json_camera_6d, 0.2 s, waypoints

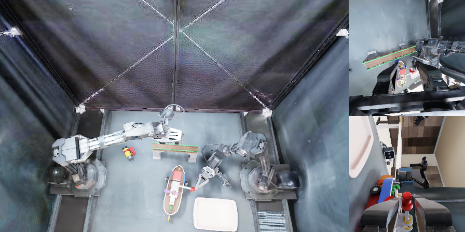R 109 362 1107, -58 72 -37, 1 -46 -89, 14. L 8 122 1047, 47 29 84, 87 -1 -49, 51. Camera 1251, 1 -44 -90
{"right": {"position": [0.109, 0.362, 1.107], "rotation": [0.813, 0.521, -0.260, 0.007, -0.456, -0.890], "gripper": 0.014}, "left": {"position": [0.008, 0.122, 1.047], "rotation": [0.136, -0.958, 0.253, 0.873, -0.005, -0.487], "gripper": 0.051}}

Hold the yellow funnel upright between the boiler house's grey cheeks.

{"right": {"position": [0.109, 0.361, 1.108], "rotation": [0.813, 0.521, -0.261, 0.006, -0.456, -0.890], "gripper": 0.000}, "left": {"position": [-0.042, 0.086, 1.064], "rotation": [0.033, -0.952, 0.305, 0.872, -0.122, -0.474], "gripper": 0.051}}
